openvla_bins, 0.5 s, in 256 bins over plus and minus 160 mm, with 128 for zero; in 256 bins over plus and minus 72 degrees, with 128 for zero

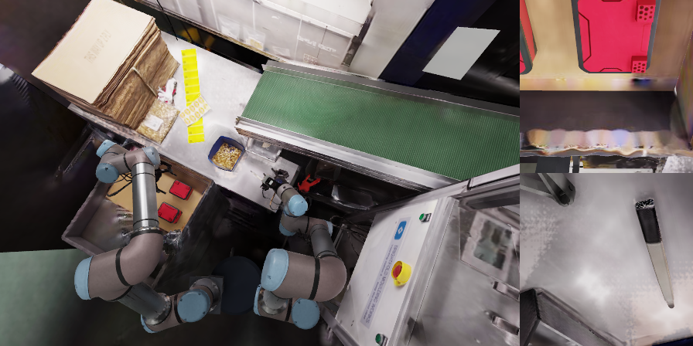R 45 1 1315, -37 -45 81, -85 52 -10, 43. L -410 53 1214, 67 49 56, 46 -86 21, 87. Camera 2114, -1 -24 -97

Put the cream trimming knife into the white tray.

130 141 130 126 126 115 105 128 128 128 128 128 128 255
